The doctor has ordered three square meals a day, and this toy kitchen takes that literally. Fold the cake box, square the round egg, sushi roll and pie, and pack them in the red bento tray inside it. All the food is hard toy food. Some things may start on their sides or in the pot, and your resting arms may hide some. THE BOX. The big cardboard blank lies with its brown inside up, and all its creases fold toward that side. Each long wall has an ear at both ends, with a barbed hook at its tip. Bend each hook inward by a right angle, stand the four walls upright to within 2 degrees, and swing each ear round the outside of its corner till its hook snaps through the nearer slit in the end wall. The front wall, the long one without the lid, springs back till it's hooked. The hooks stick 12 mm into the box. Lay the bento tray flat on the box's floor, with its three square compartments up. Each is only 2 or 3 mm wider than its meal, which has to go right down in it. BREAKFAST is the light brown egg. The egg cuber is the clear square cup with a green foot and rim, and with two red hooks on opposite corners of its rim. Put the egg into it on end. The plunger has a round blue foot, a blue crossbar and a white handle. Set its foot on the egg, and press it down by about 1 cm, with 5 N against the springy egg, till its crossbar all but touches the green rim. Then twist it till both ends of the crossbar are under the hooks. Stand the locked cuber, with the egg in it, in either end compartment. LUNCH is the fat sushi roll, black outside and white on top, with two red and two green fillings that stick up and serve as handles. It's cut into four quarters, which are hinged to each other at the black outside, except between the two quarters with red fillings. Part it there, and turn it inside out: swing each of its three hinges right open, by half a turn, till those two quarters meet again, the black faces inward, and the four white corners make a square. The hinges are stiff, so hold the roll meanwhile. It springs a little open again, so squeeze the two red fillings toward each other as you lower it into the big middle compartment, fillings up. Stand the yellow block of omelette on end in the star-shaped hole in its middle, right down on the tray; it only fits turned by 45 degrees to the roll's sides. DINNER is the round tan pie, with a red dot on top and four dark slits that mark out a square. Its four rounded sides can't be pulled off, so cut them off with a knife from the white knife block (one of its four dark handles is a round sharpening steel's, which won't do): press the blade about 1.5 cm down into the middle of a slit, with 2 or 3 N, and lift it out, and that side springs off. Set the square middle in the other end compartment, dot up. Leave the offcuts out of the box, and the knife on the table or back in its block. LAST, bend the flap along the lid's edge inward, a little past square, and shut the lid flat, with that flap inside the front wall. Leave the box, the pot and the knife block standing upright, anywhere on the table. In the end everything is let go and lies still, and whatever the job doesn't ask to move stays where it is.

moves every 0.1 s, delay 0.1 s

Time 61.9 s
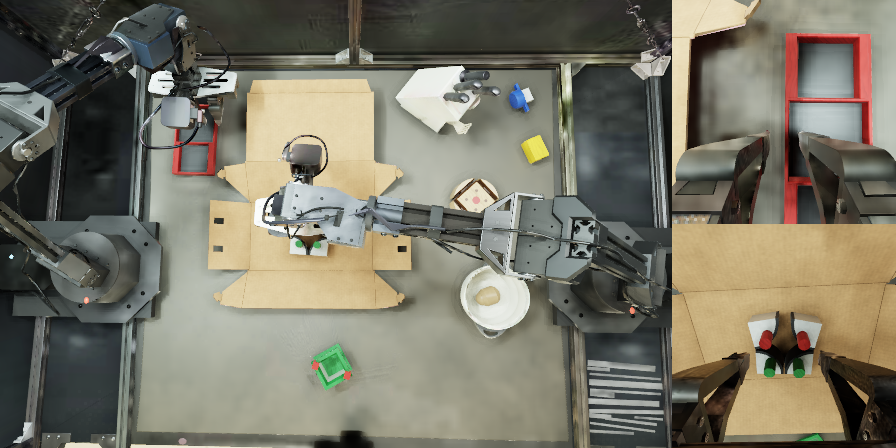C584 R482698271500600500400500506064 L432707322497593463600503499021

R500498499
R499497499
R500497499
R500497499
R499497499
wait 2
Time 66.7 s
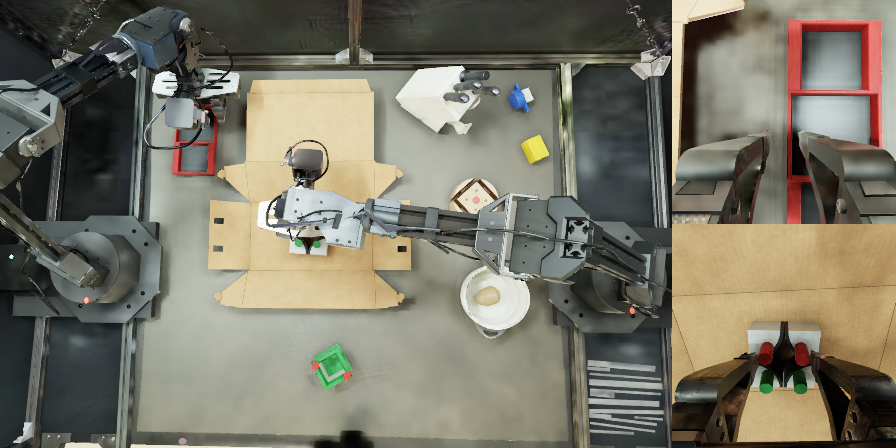C584 R481705271500600500400500506047 L433711323498593464600502499021

L498510496
L498507495
L497504496
L497503495
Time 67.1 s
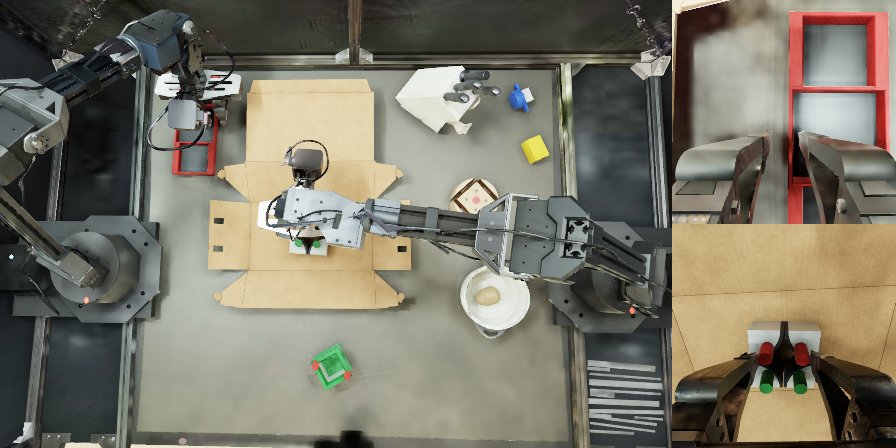C584 R481705271500600500400500506047 L433713324498593464600502499021

L497502496
L497503495
L497503495
L498502496
L499501498
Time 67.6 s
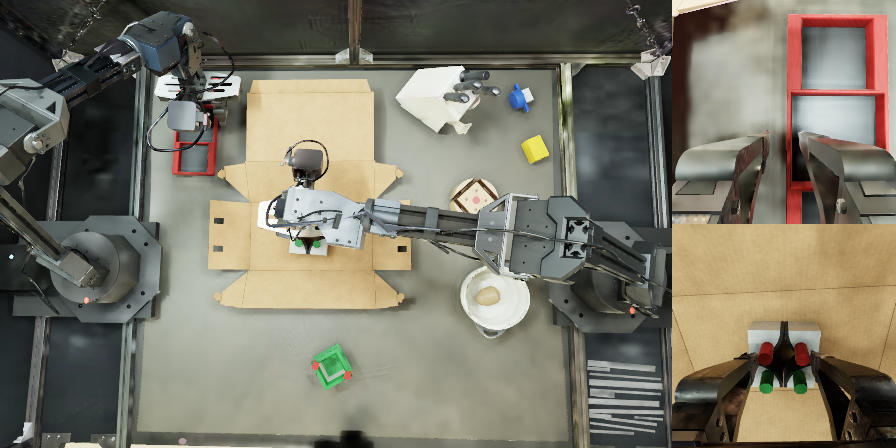C584 R481705271500600500400500506047 L433713323497593463600502499021

hold
hold
hold
L499500500501500499479
L499500500501500499479
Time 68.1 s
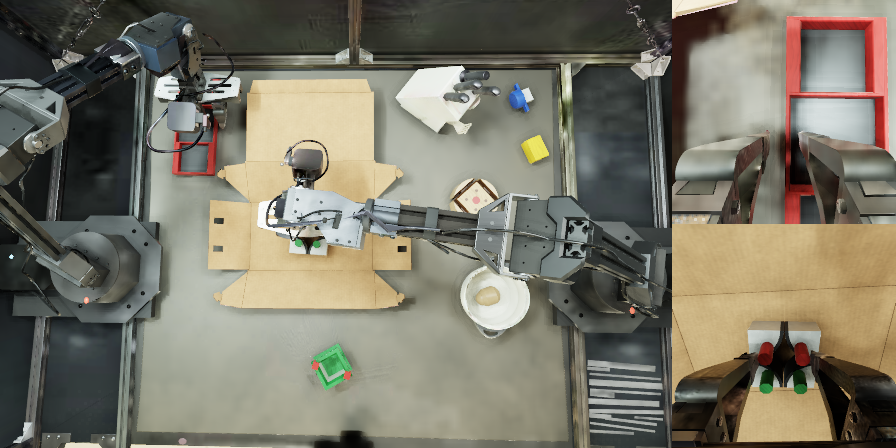C584 R481705271500600500400500506047 L432714322497593463600502499010

L500499501501500500490
L500498501
L500498501
L500498501
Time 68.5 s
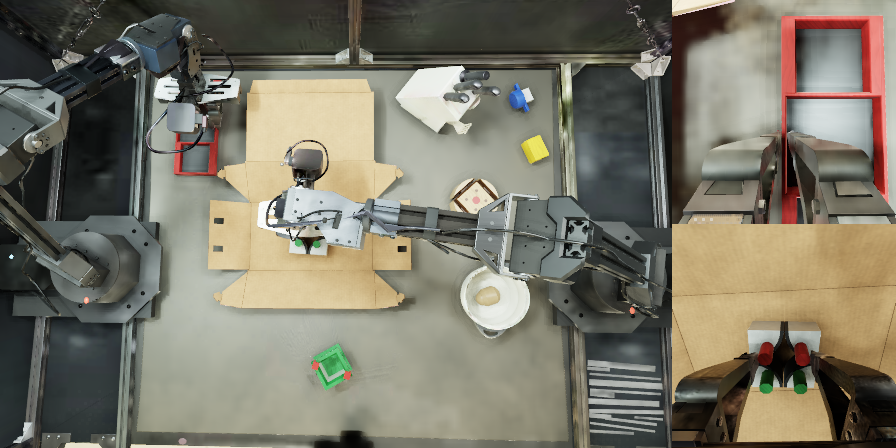C584 R481705271500600500400500506047 L432714322497593463600502499004

L500499501
hold
hold
L501498501
L501498501
L501498501
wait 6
R499475500501501502490 L502479503501500499497
R497451501501501504490 L503458505502500498498
R510437502501500504490 L506447503503498498498
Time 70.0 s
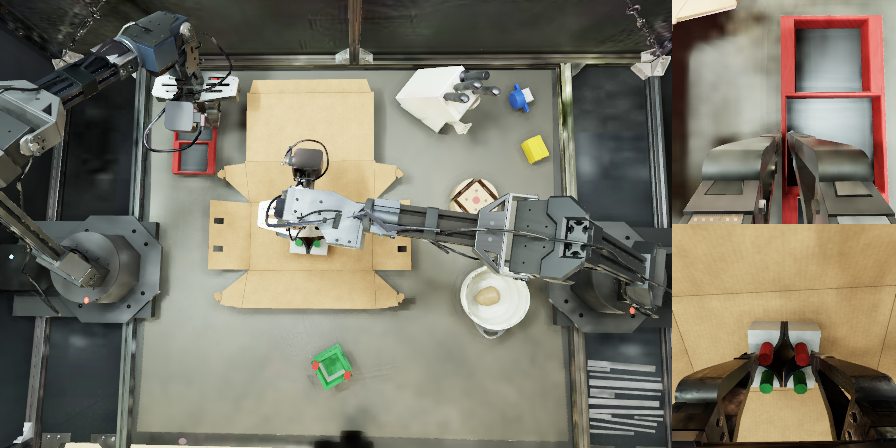C584 R482702272501600500400501507047 L432708323498593464600502499003

R523431503500500503490 L507447499502497499498
R534447505 L512467490502492501498
R541466507 L517485483502488501498
R540478508 L519497479502487501498
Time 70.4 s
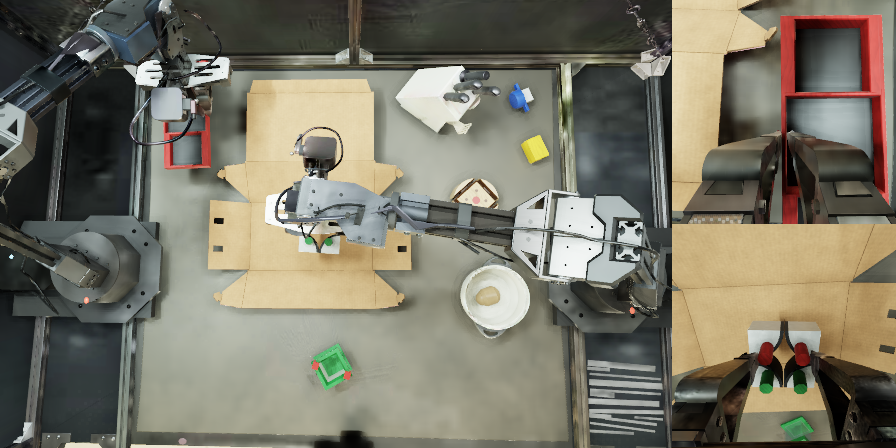C584 R491687272500600500400500506047 L435694321501594467599502510003

R541483508 L519502479501487501498
R541488507 L519502480502486501498
R541491507 L519502481502486501498
R541492507 L520502481502486501498
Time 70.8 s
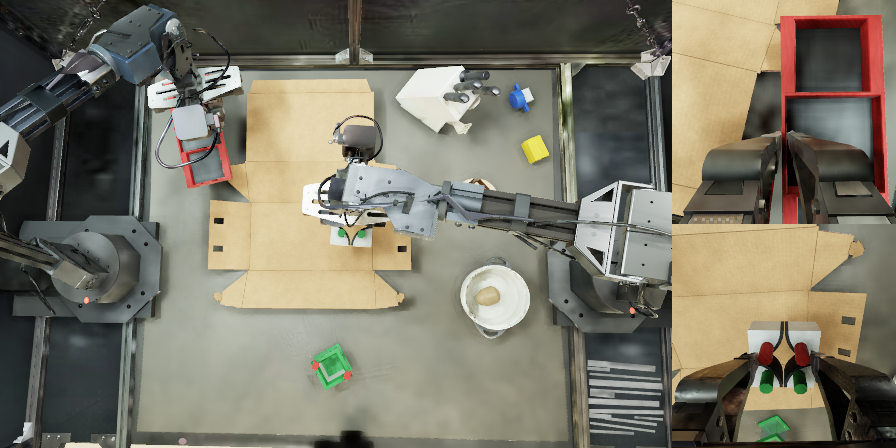C584 R505684275500600500400500506047 L442693314505595471596504528003

R542493507 L519503481501486500498
R541494507 L519504481501487500498
R542496507 L519503481501486500498
R543497507 L520503481501486500498
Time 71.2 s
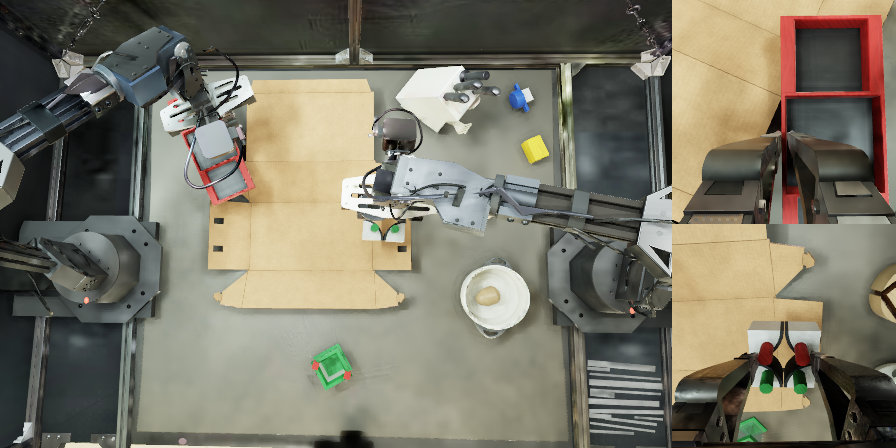C584 R520684277499600500400499506047 L448693308510596474589503546003

R542497507 L519503481501486500498
R542498507 L519504481501486500498
R542499506 L520504481501486499498
R542500506 L519504481500486499498
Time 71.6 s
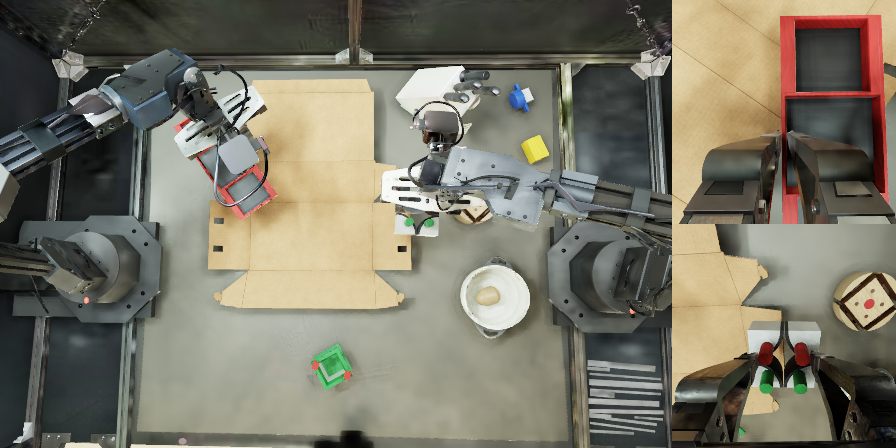C584 R534683279499600500400499506047 L454693302514597479579502562003

R529510503 L522504479500483499498
R516519500500501499490 L525504476500480499498
R506517498 L528503473500479498498
R503509498 L529503472500479497498
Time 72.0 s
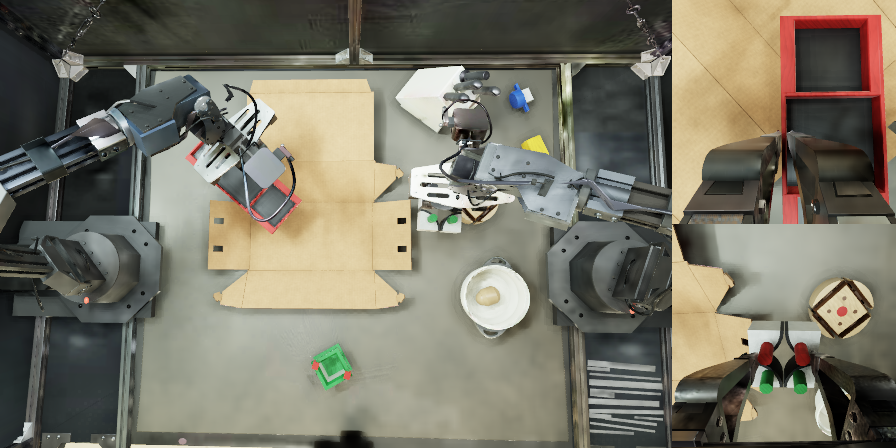C584 R541687280498600501400498507047 L462693295520597483560501580003

R503506498 L528504473499479497498
R502505498 L528505474499479497498
R502504498 L527510475499479498498
R502504498 L526514475499479498498
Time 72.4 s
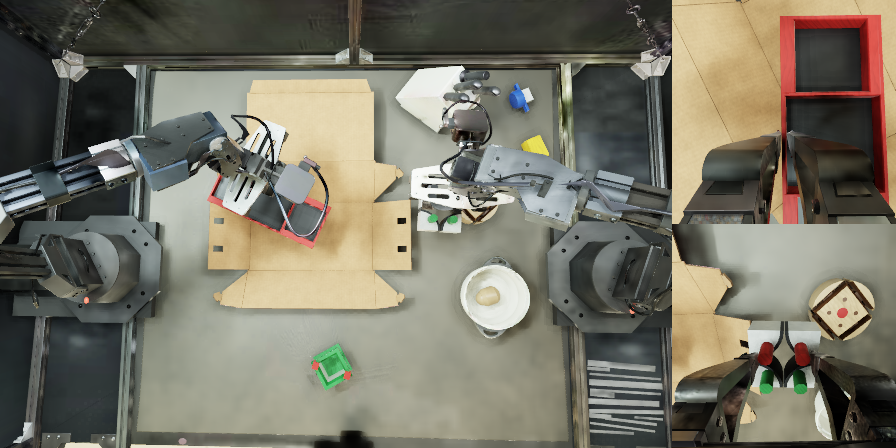C584 R541687280498600501400498507047 L472694285527596489535501594003

R502504498 L525519476499479497498
R501503498 L523526477498480497498
L517532484498483498498
L511533490499488498498
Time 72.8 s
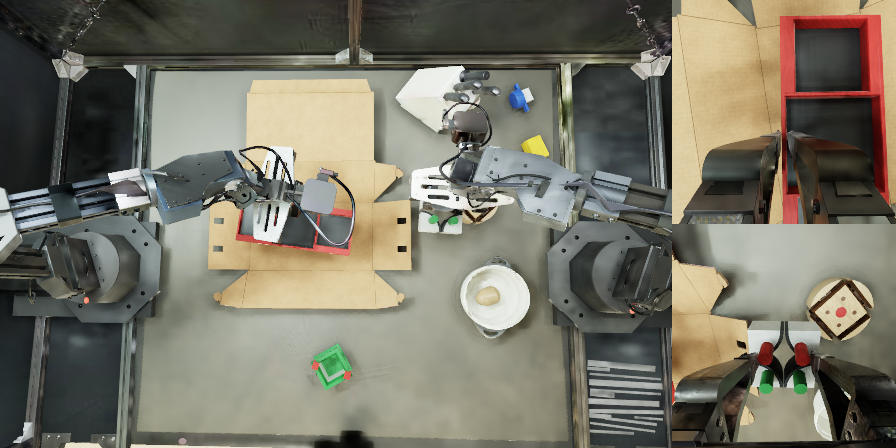C584 R542688280499600501400499507047 L480698278534594495509502600003

L505532494499491499498
L503528496499492500498
L502522496499495501498
L500519497
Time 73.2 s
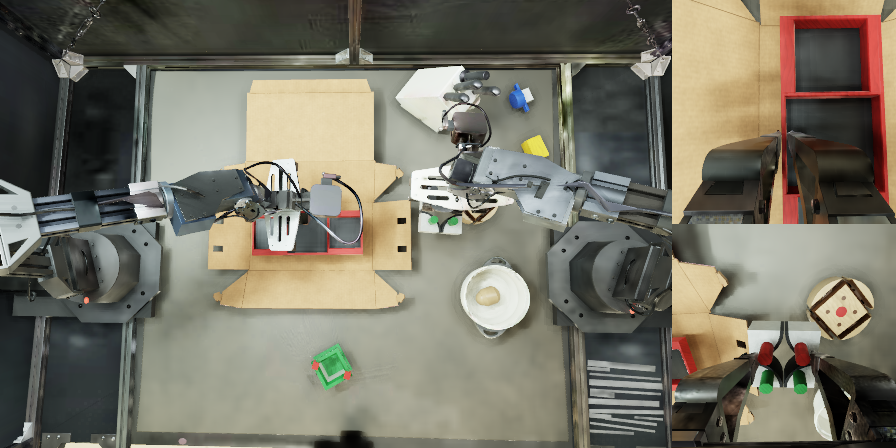C584 R542688280499600501400499507047 L482705276537593498498504600003

L499519498
L499519498
L499518498
L499517498
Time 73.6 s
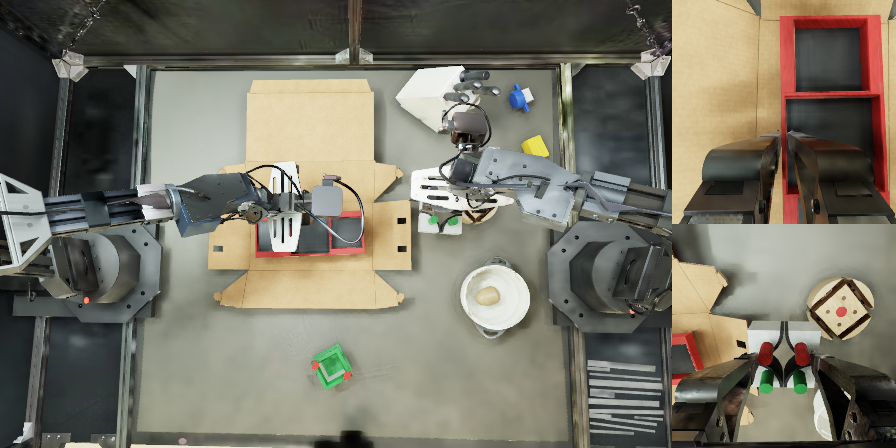C584 R542688280499600500400499507047 L482708276537593498496504600003

L499517498
L499516498501502501498
L499515498
L499512498
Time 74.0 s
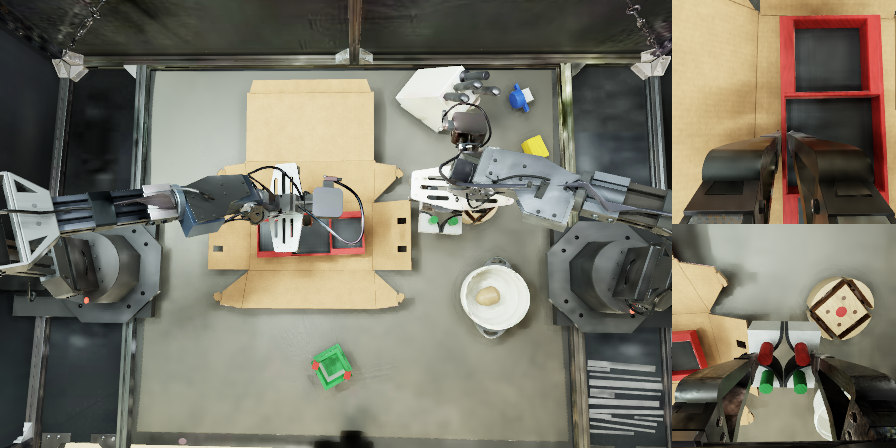C584 R542688280499600500400499507047 L482710277537593498497503600003

L498510498
L498509498
L499510498
L499510498
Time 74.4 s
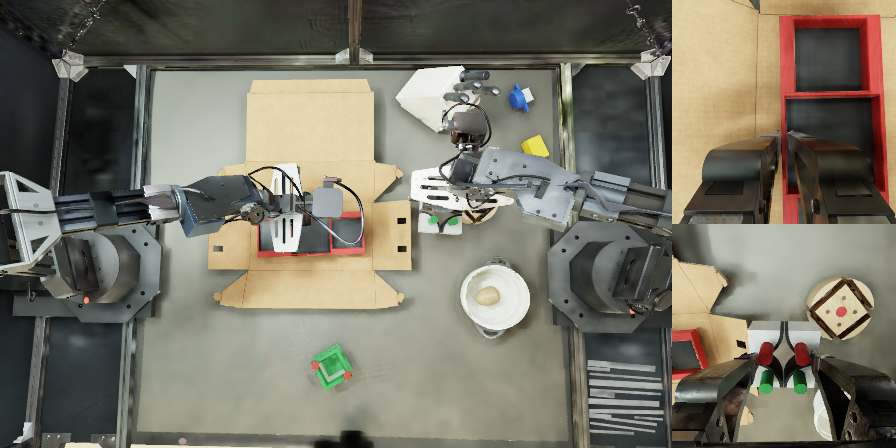C584 R542688280499600500400499507047 L482711277537593498497503600003

L498507498
L499504498
L500502499
hold
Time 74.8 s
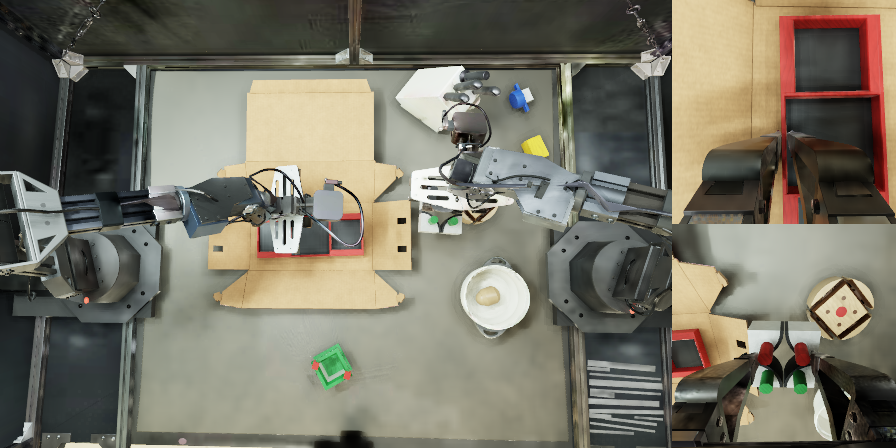C584 R542688280499600500400499507047 L482713276536593498498503600003

hold
hold
hold
L500499500500499500514
L500499500500500500514
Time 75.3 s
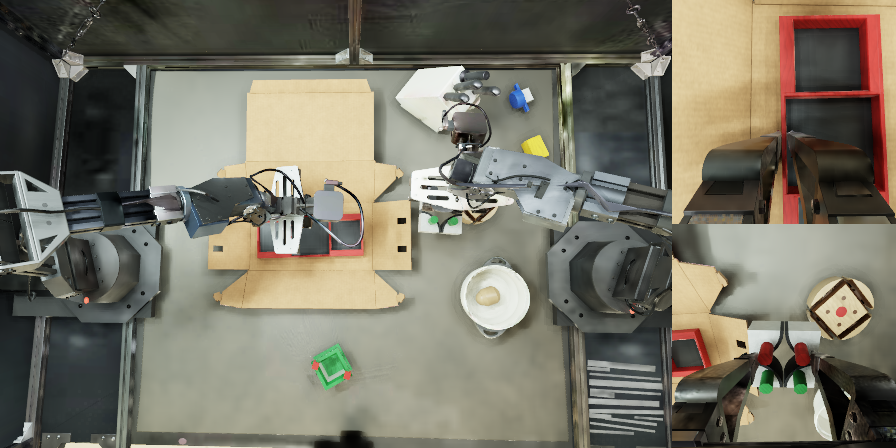C584 R542688280499600500400499507047 L482713276536593498498503600006

L500500500500500500510
hold
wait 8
L503485502500499498500
L507471503501500496500
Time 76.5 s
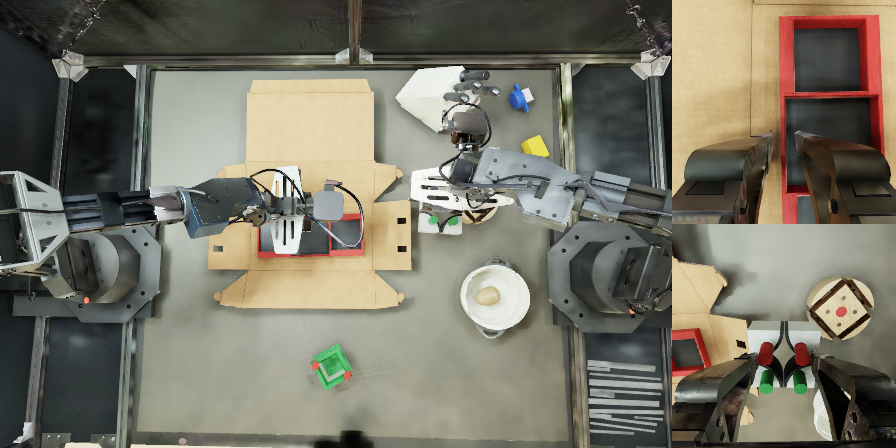C584 R542688280499600500400499507047 L481713276535594498498503600015

L508470504501500496500
L505466502502500495500
L500463499501499494500
R485499499499499501490 L501463494500498490500
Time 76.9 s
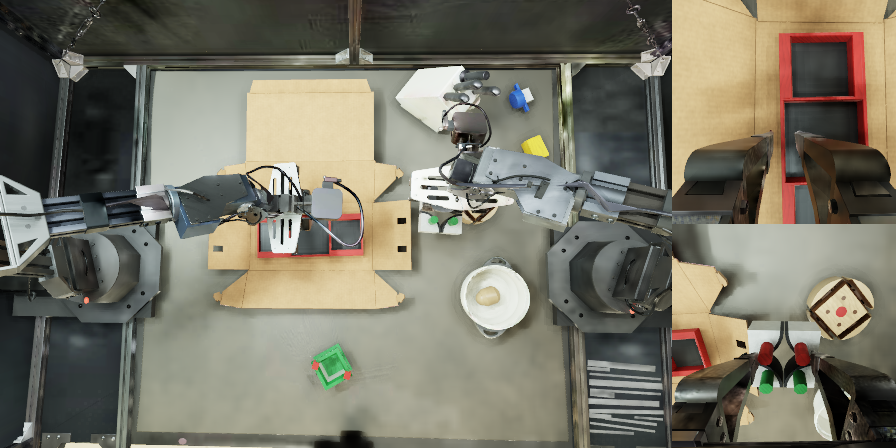C584 R542688280499600500400499507047 L482703276539592498498503600015

R471498498498499503490 L502469489499497487500
R458496497498499505490 L503475486498496486500
R469495497499499504490 L502483491499498490500
R468496496499499503490 L504486485498498489500
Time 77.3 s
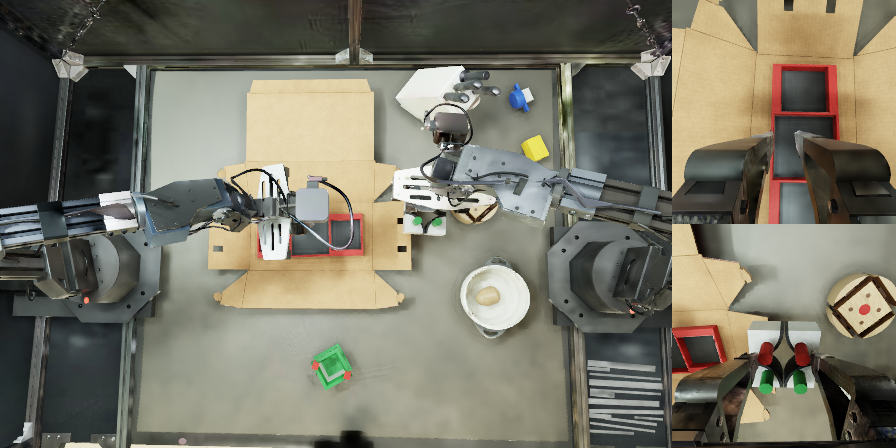C584 R532688279497600498400497506047 L483695272551586498495505600015

R462497496498499504490 L504488479497497487500
R459497495498498504490 L505487476497496486500
R459497494498498504490 L505490470497496486540
R457496494498499505490 L506493464497496486540
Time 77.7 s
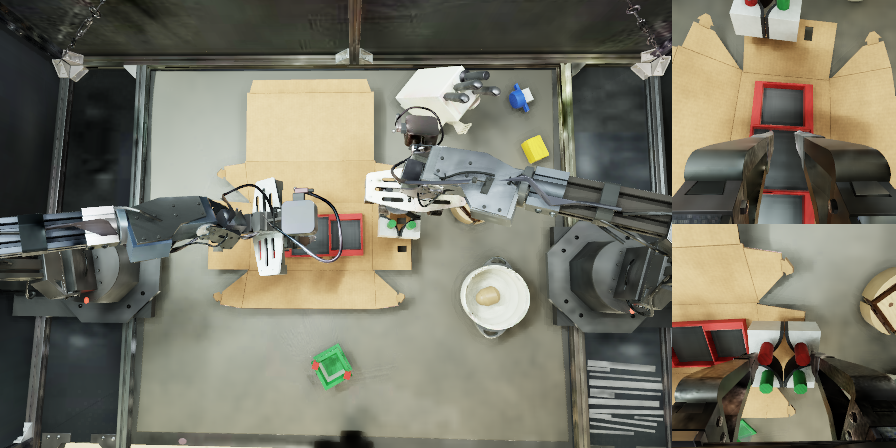C584 R520689278494600496400494505047 L484692264563577498491510599029

R458496494498499505490 L507495463497497487536
R458496494498498505490 L506498462498496489518
R458495494498498504490 L505502462498495491507
R458494494498499504490 L506504461499495492500
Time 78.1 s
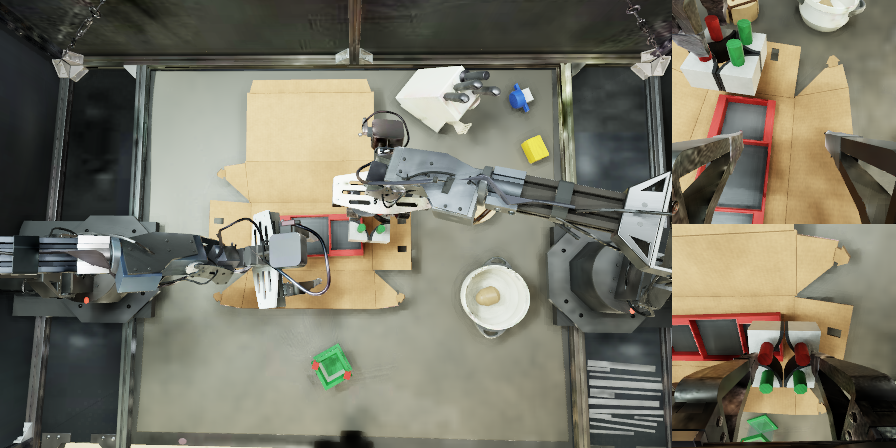C584 R507689276490599493401491504047 L487691251574567498490514598064

R471494495499499504490 L502506475500496496500
R471494495499499504490 L503504476501495496500
R467493495498499505490 L506501473502494495500
R461493493498498505490 L509499462503495494500
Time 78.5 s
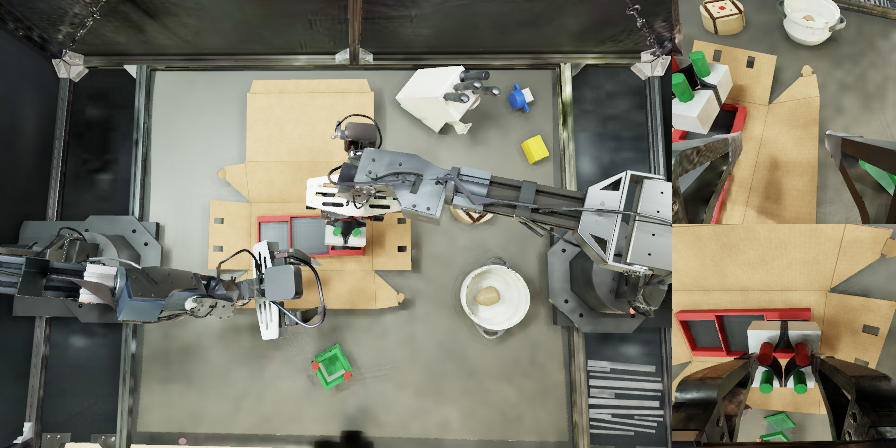C584 R497690275488599490401489504047 L488692240579562503485514598064

R470492495499499504490 L508498471502497495500
R471496494498499503490 L509497472503495495500
R468500492497498503490 L509499470504492496500
R463503492497498503490 L509498460505491496500
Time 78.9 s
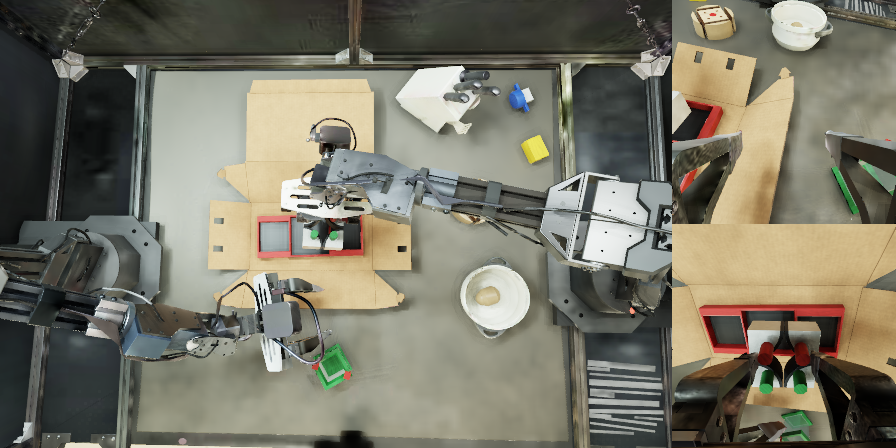C584 R487692274487598487401487504047 L490692230581558510479512597064

R474499493499499502490 L506498471503494497500
R485493495 L506497472503492497500
R492489497500499503490 L508498471504488497500
R495489499500499503490 L508498464504488497500
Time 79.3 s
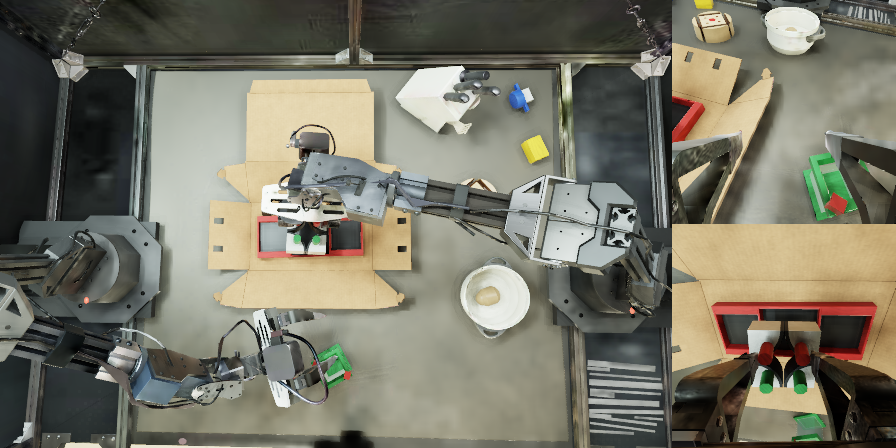C584 R482694272487598486401488503047 L492692219581554522469508595064

R495489499500499503490 L507497461503487498500
R495489499501499503490 L507497466502486498500
R497492499 L506496471501487498500
R498496499 L503503484501492499500
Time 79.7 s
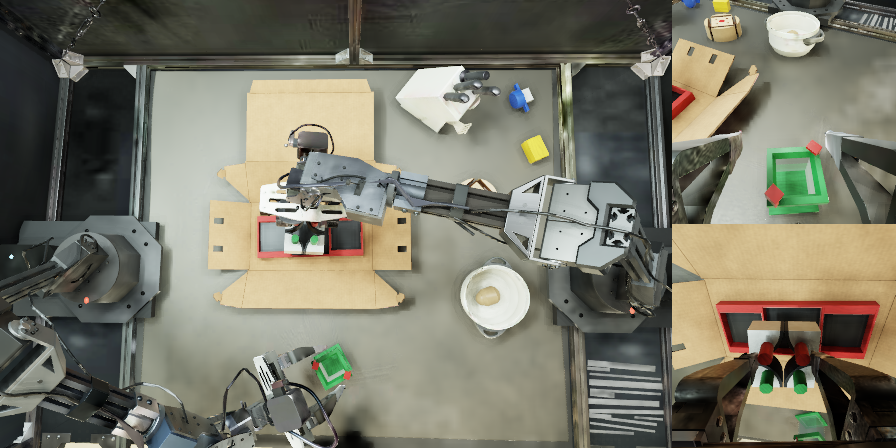C584 R481693272486598486401487503047 L493692207577552537454505589064

R499498499 L500508495501497500500
R500500499 L500509501
R501502499 L500507503
R502501498 L500506502
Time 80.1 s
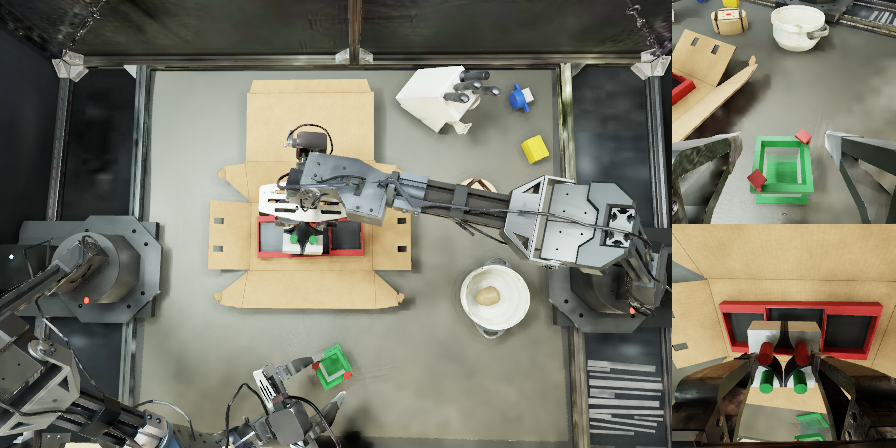C584 R480694272485598486401485503047 L493695206575553539451505587064

R503504498 L501503502
R503504499 L502501502
R502504499 L501499502
R502504499 L501499502
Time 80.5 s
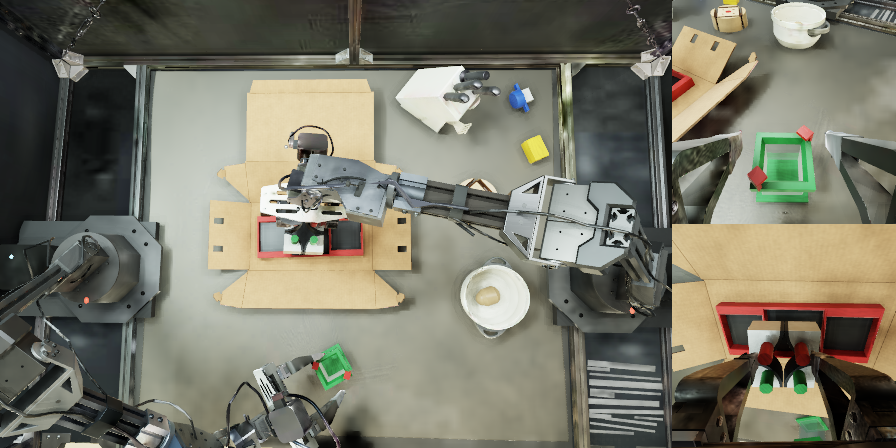C584 R481695272485598486401485503047 L493696206575553539451505587064

R503505499 L501499502
R503505498 L501498501
R502502499 L501499502
R502500499
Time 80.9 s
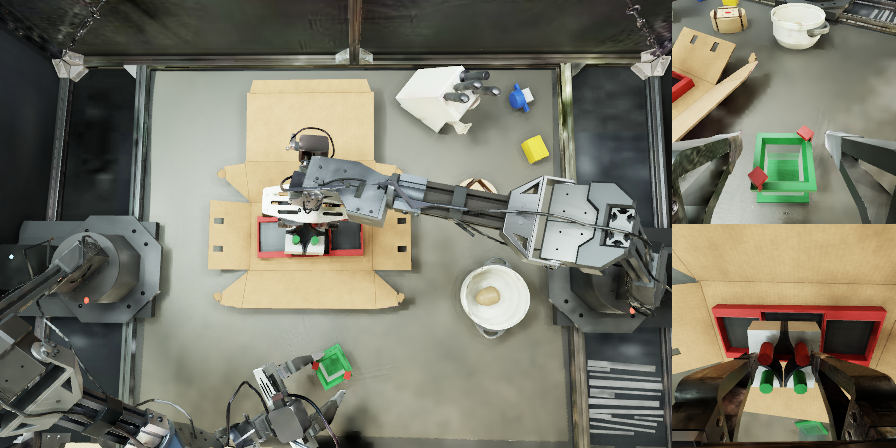C584 R481697272485598486401485503047 L493696206576552539452504588064

R501499499
R501499499
R502500498
R502499499
R502499499
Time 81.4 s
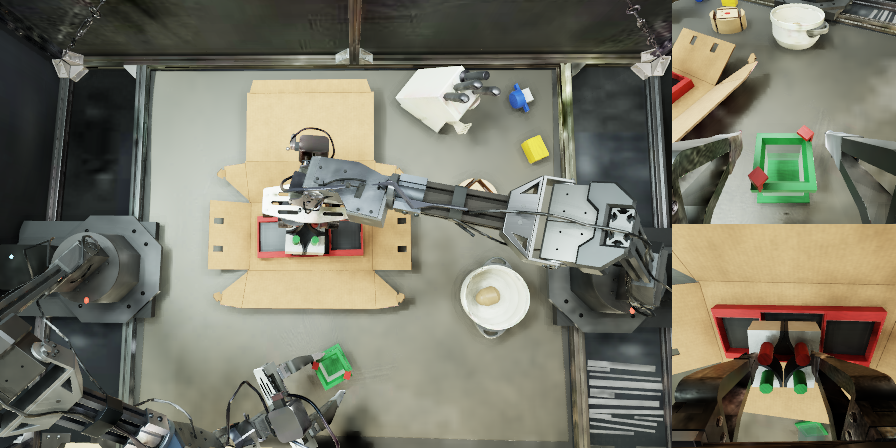C584 R481698272485598486401486503047 L493696206576552539452504588064

R501498500
R500497499
R500496499
R500497500
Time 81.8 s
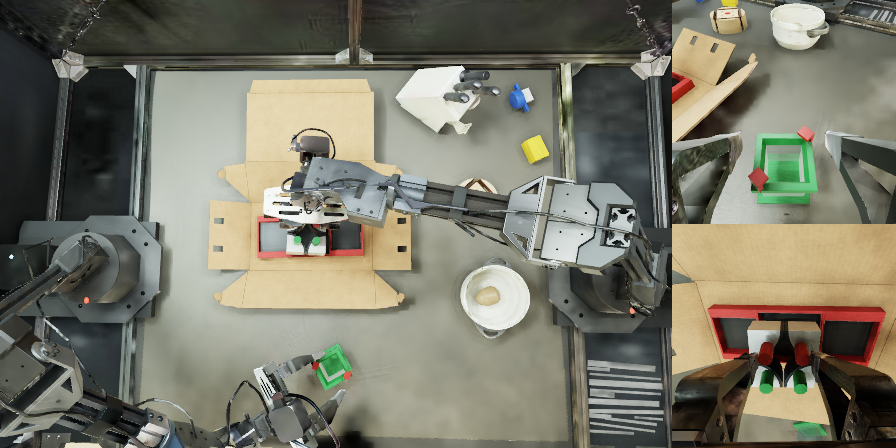C584 R481698272486598486401486503047 L493696206576552539452504588064

hold
hold
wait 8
R498499500500498500490
R496498500500496501490
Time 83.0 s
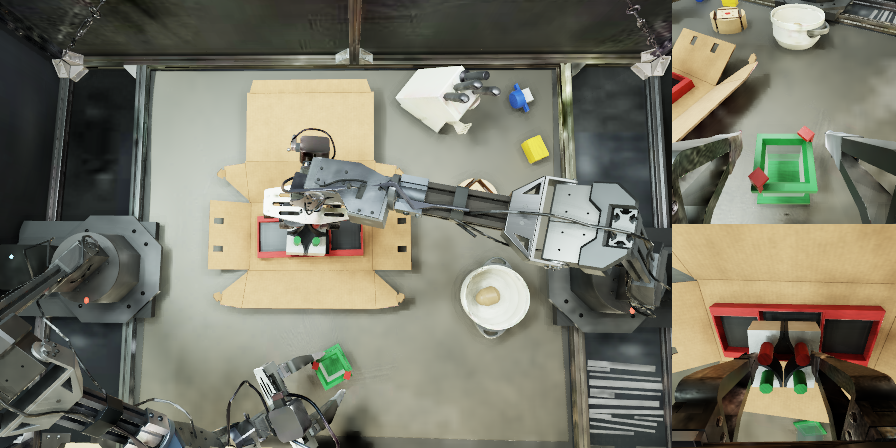C584 R481697272485598486401485502047 L493696206576552539452504588064

R497501499500497501490
R498506499
R499509499499499499490
R502511499
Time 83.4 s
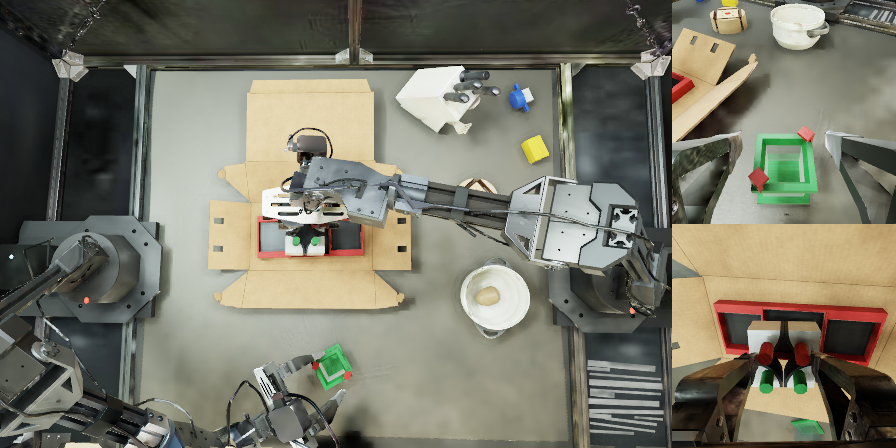C584 R481696272484598486401484499047 L493696206576552539452504588064

R502512499
R502514501
R502516501
R502514501
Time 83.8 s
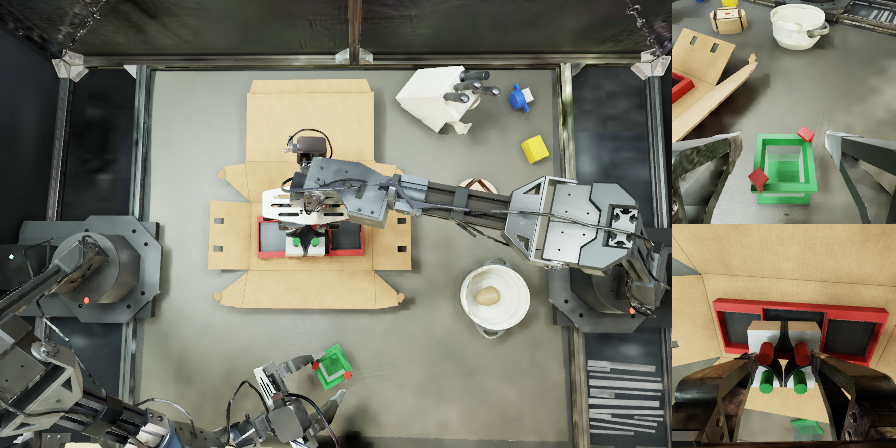C584 R481697271484598485401484498047 L493696206576552539452504588064

R503514501
R502513501
R502512501
R502512501
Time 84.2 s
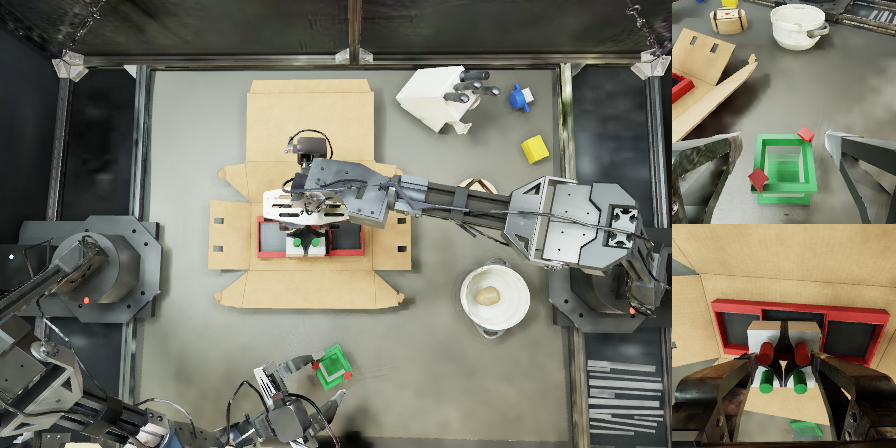C584 R481698271484598485401484498047 L493696206576552539452504588064

R502512502
R502510501
R501506502
R501503501
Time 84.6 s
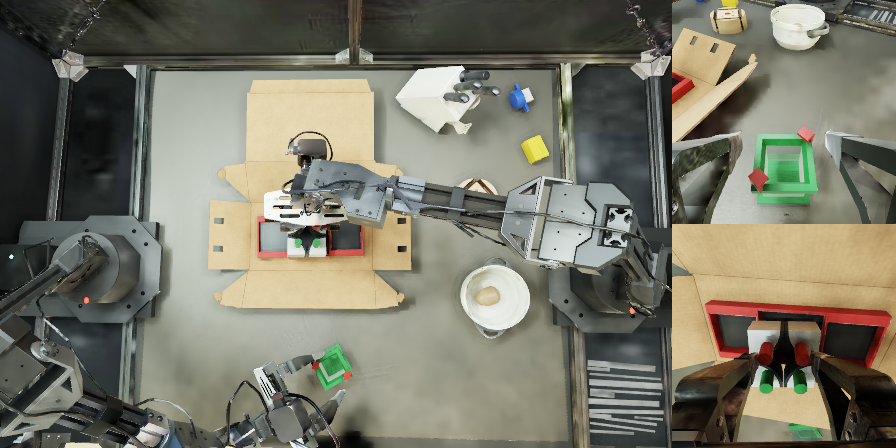C584 R481700271486598485401485498047 L493696206576552539452504588064

hold
hold
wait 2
R502496503501500501490
R503491506501500502490
